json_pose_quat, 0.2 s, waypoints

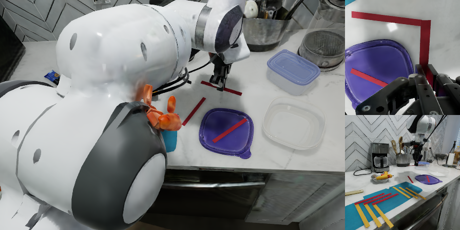R 554 -134 103, -2 0 -100, 97 -24 -2, 11. Camera 27 -191 702, 53 25 -81, 26 -96 -12
{"arm": {"position": [0.554, -0.134, 0.103], "rotation": [0.006, -0.786, -0.618, 0.008], "gripper": 0.011}}

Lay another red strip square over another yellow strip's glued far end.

{"arm": {"position": [0.507, -0.039, 0.080], "rotation": [0.001, -0.723, -0.690, 0.001], "gripper": 0.000}}
